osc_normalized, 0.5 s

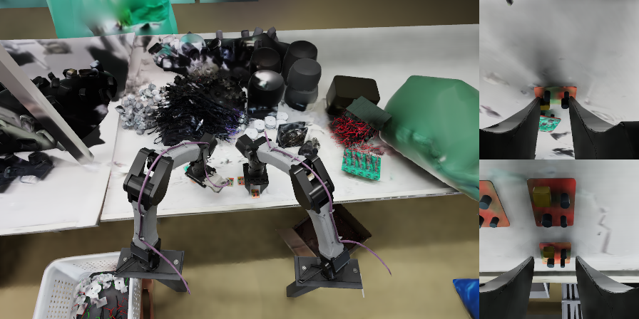R 293 -50 20, -3 0 -100, 11 -99 0, 43. L 342 199 16, -1 0 -100, -85 53 1, 29. Camera -173 14 1003, 53 0 -85, 4 -100 2

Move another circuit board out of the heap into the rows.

[-0.113, -0.343, 0.199, -0.024, 0.027, 0.009, 0.00, -0.052, -0.095, 0.151, -0.004, 0.020, 0.161, 0.60]
